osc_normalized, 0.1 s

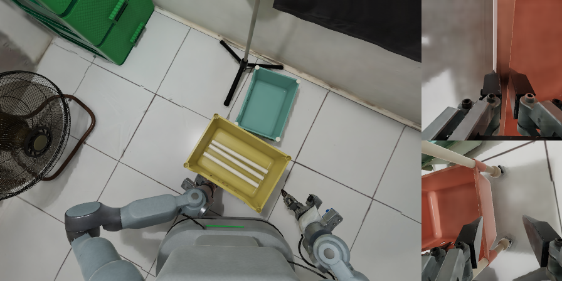R 181 -246 260, 44 19 -88, -52 -74 -42, 43. L 231 23 99, 25 -33 -91, 80 -47 38, 9. Camera 294 11 1231, 11 5 -99, 1 -100 -5

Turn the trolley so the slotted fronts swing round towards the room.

[-0.024, 0.020, -0.017, 0.004, 0.006, 0.004, 0.14, 0.000, 0.000, 0.000, 0.000, 0.000, 0.000, 0.97]
